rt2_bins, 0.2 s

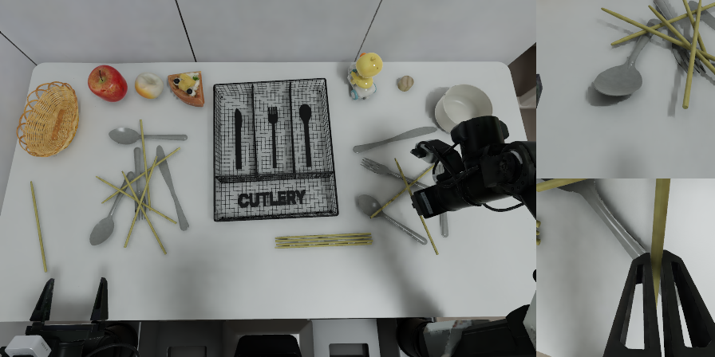R 268 -307 70, 0 18 -98, 31 -93 -17, 4. L 129 336 96, 99 -1 -11, 0 -100 8, 92. Camera 147 1 699, 27 -1 -96, -2 -100 1

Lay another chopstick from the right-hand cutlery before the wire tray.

0 120 142 128 120 123 153 255 128 128 128 128 128 128 0
